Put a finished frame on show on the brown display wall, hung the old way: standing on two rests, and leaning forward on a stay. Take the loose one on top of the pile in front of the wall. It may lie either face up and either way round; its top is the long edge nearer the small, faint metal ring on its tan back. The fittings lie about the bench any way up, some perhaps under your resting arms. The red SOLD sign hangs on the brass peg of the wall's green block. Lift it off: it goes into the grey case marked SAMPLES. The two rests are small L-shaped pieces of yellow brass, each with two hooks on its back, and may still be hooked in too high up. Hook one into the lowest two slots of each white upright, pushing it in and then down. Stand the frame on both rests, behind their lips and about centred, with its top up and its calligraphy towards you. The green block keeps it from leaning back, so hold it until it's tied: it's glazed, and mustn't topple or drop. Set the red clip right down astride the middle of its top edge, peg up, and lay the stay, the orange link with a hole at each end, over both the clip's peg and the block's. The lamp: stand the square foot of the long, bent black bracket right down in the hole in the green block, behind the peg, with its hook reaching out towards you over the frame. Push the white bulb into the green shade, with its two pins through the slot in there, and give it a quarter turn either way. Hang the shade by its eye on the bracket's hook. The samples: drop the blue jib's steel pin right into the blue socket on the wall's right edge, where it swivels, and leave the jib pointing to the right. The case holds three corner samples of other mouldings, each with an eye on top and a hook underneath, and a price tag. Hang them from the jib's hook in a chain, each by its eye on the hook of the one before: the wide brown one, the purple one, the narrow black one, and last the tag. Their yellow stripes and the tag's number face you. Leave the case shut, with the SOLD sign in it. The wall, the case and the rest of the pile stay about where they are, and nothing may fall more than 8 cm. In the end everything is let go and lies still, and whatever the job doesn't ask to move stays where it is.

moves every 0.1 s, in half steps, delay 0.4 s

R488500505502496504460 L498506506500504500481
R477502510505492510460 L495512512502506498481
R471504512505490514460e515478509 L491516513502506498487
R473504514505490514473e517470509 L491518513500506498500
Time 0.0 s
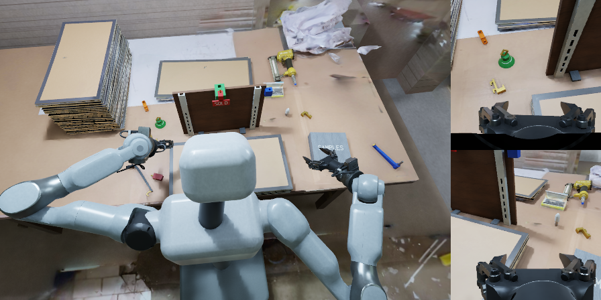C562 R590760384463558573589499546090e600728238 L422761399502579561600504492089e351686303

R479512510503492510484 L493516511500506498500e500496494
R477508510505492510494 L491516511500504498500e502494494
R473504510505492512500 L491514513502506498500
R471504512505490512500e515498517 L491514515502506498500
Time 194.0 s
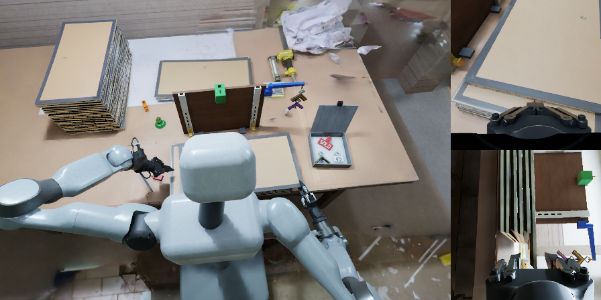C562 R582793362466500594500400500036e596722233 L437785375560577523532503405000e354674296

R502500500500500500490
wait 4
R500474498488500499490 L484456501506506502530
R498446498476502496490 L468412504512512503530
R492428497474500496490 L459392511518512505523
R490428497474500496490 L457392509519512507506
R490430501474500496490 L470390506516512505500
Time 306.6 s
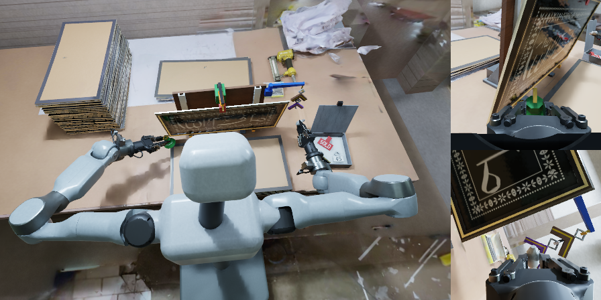C562 R583761427477497597531405505021e624687306 L430770410577538551559490420028e347707292

R494490496509494487490 L530496496500500496490
R492488495511492487490 L532494494500500494490
R498492498507496491490 L522498494
R496494498506496494490 L522498496500502496490e501490514
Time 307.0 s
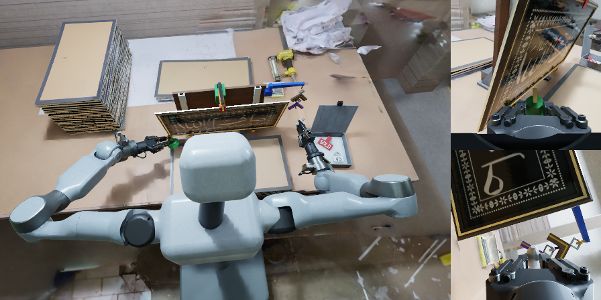C562 R582759427473493596523403500021e625688306 L435770409578536551558487420028e347707293

R488492495509494489490 L526496498498502494490
R490490495511494487490 L530494498498502494490
R488492495511492489490 L530494498
R494494498508494493490 L520498496
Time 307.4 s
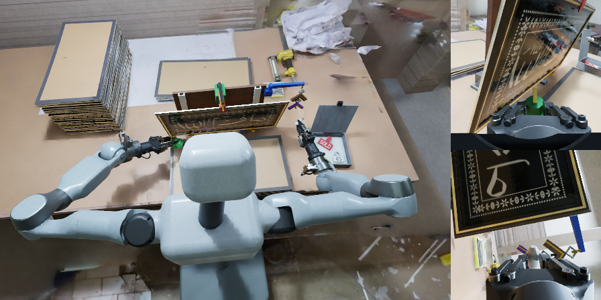C562 R580757426469490594515401495021e625688307 L440769409579534551558485420028e347706295

R494494498508496493490 L522496496500500496490
R488488497511494489490 L526496500500500494490
R488488497511492487490 L532496496500502494490
R488488497511492487490 L530494498500500494490
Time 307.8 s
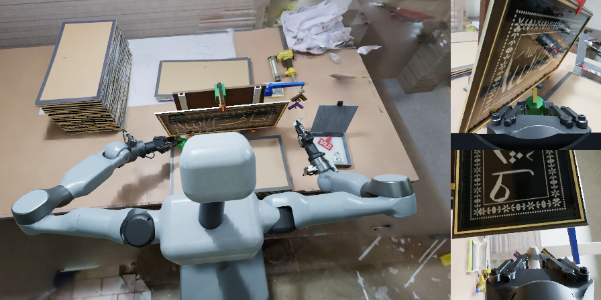C562 R578756424463487592507401489021e625689307 L445768408580532550557483420028e347704299

R494490498508496493490 L520496498
R492490499508494493490 L522496498500502496490
R488490497511492489490 L526494500500502494490
R488488497513492487490 L530492500
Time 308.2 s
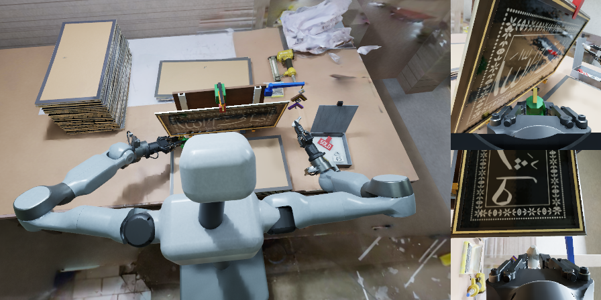C562 R576755423458484589499402483021e625690307 L450768408581530550557480420028e348704301

R486490497511492489490 L530492500500500496490
R492492501508496493490e503512492 L520492498
R492492499508496493490e503514492 L520496498500502496490
R488492495511492491490 L526494502500500494490
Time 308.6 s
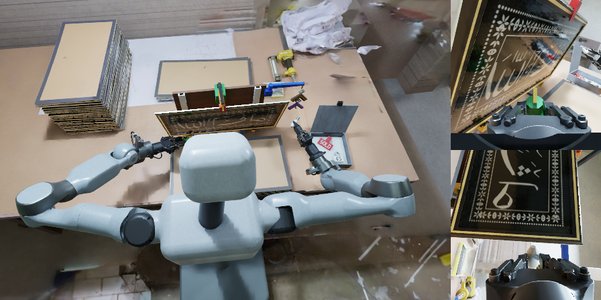C562 R574754422452482586493403476021e625691307 L454767408582527550556478420028e348703305

R486492495513492489490 L530494502500500494490
R486494497513492489490 L532494498500502494490
R490492499508494493490 L520496498
R492492501508494493490 L520496498500500496490
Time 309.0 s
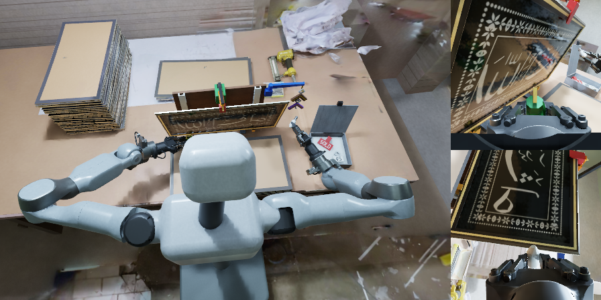C562 R571753420447481583488405470021e626692306 L459766408583525550555476420028e349703308

R486492497511492489490 L526494502
R486492497513492489490 L532492500500502494490
R486492495513492489490 L532490500500502494490
R492492499508494493490 L518496499
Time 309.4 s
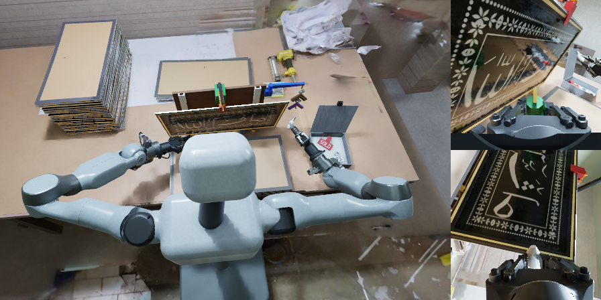C562 R569753419442480579483408464021e626694307 L464766408584523549554474420028e350702312

R490492499508494493490 L520494500500502496490
R486494497511492489490 L526494502500500494490
R484494497513492489490 L530494502500500494490
R486492497513492489490 L530494500500502494490
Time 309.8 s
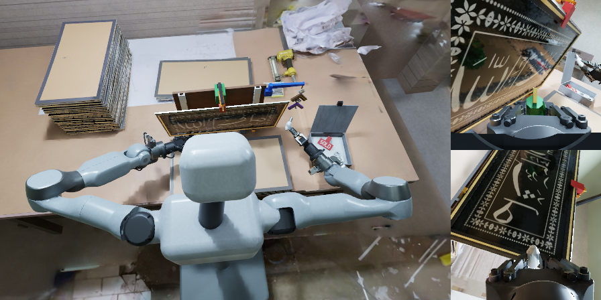C562 R566753417436479574477413456021e626695307 L469765408585521549553471420028e351702316

R490492499508494493490 L520494500
R492494499508494493490 L518496503500500496490
R486500495509492491490 L524494504
R484500495511490489490 L530494502500500496490
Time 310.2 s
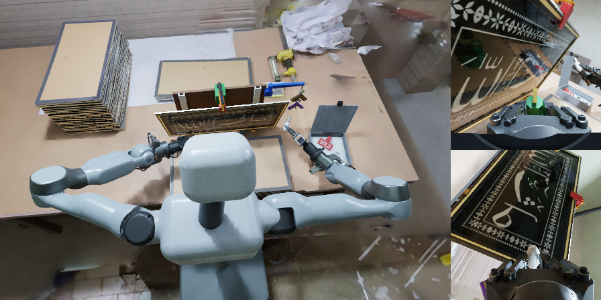C562 R563753416430480569473418449021e626696307 L474765408586518549552469420028e352702320

R484498495513490489490 L532492500500502494490
R492494501510496493490 L520496498
R490496501508494493490 L518494503502500496490
R486500495509492489490e502516496 L524494504502500494490
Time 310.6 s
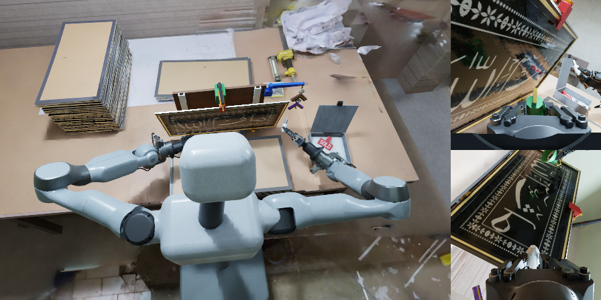C562 R561754414425481564471423443021e626697307 L479764409586516549551467421028e354703324

R486500497513492489490 L530496500500500494490
R486498497513490489490 L528494504500500494490
R492496501508494493490 L520494500
R492496501508496493490 L518494501
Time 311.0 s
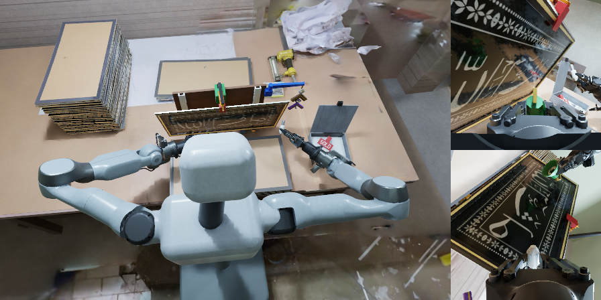C562 R558754413421483559469429437021e627699308 L484763409587513548549466420028e356703328

R486502495509492491490 L522494504500500496490
R486502497511490489490 L532492502500500494490
R486500497513490489490 L530496502500500494490
R492496501508494493490 L518494501
